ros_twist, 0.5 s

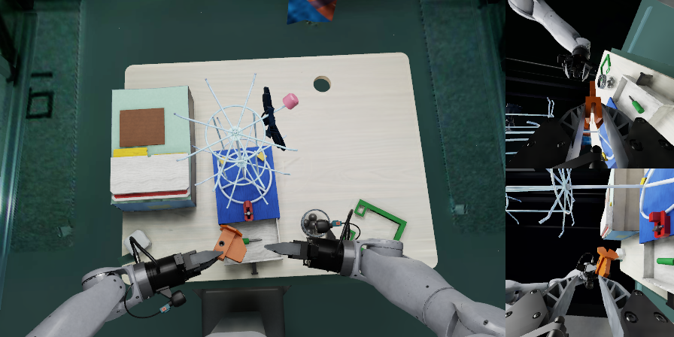R 209 -79 185, 17 98 2, 3 2 -100, 32. L 203 37 155, 30 -94 -17, -24 10 -97, 22. Camera 149 -38 1163, 23 -1 -97, -5 -100 0

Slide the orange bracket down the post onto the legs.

right_twist: {linear: {x: -0.009, y: 0.006, z: -0.014}, angular: {x: -0.01, y: 0.04, z: 0.04}}
right_gripper: {position: 0.032}
left_twist: {linear: {x: -0.001, y: -0.013, z: 0.009}, angular: {x: -0.08, y: -0.16, z: 0.00}}
left_gripper: {position: 0.000}
